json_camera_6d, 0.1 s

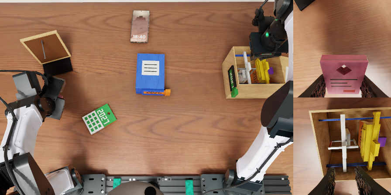R 351 -130 781, 1 31 95, 100 -2 0, 25. L -319 24 843, -8 -3 100, 96 27 9, 39. Camera 883, 0 -34 -94
{"right": {"position": [0.351, -0.130, 0.781], "rotation": [-0.017, -0.951, 0.309, 1.000, -0.019, -0.002], "gripper": 0.025}, "left": {"position": [-0.319, 0.024, 0.843], "rotation": [0.269, -0.963, -0.006, 0.960, 0.267, 0.088], "gripper": 0.039}}

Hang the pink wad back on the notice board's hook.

{"right": {"position": [0.352, -0.128, 0.785], "rotation": [-0.009, -0.946, 0.323, 1.000, -0.009, 0.000], "gripper": 0.025}, "left": {"position": [-0.317, 0.004, 0.834], "rotation": [0.170, -0.963, -0.207, 0.984, 0.154, 0.092], "gripper": 0.000}}
